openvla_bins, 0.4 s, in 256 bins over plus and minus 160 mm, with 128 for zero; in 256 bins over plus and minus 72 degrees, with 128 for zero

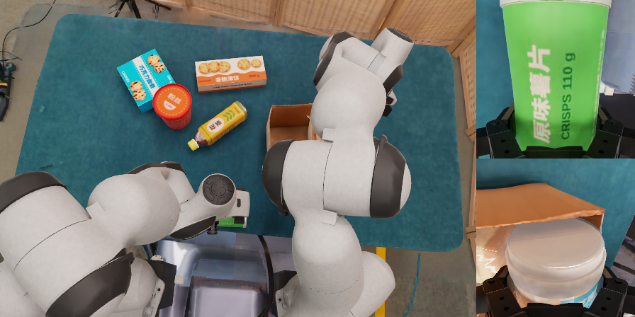R 270 -67 1129, -30 66 69, 8 74 -67, 69. L -75 160 1154, -10 29 95, -3 96 -29, 64. Camera 1194, 1 -30 -95

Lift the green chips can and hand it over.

127 128 128 128 128 128 87 128 128 128 128 128 128 73
